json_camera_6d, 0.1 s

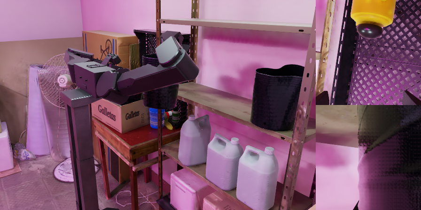R 112 -219 1310, 28 43 86, -90 -20 39, 8. L -111 -176 1880, 88 34 32, -28 -19 94, 64. Camera 848, 0 -94 -34
{"right": {"position": [0.112, -0.219, 1.310], "rotation": [-0.338, 0.882, -0.328, -0.899, -0.200, 0.390], "gripper": 0.008}, "left": {"position": [-0.111, -0.176, 1.880], "rotation": [-0.378, 0.923, 0.072, -0.275, -0.186, 0.943], "gripper": 0.064}}

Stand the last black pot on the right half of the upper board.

{"right": {"position": [0.164, -0.241, 1.263], "rotation": [-0.443, 0.871, -0.212, -0.789, -0.266, 0.553], "gripper": 0.000}, "left": {"position": [-0.084, -0.155, 1.885], "rotation": [-0.386, 0.908, 0.164, -0.292, -0.289, 0.911], "gripper": 0.073}}
